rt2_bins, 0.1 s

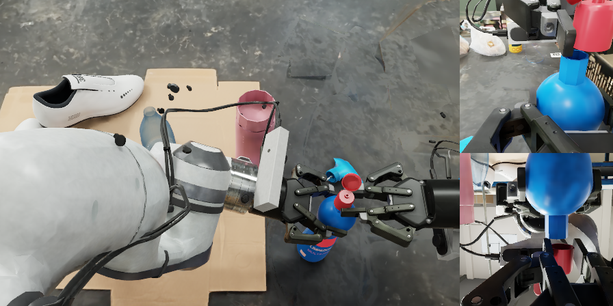R 350 -206 264, 16 97 -18, -99 17 2, 27. L 355 -214 196, -24 -94 -24, -97 25 0, 63. Camera 125 0 855, 49 -4 -87, -8 -100 0

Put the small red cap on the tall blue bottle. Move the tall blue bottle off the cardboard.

0 128 128 128 128 128 128 254 128 128 128 128 128 128 189
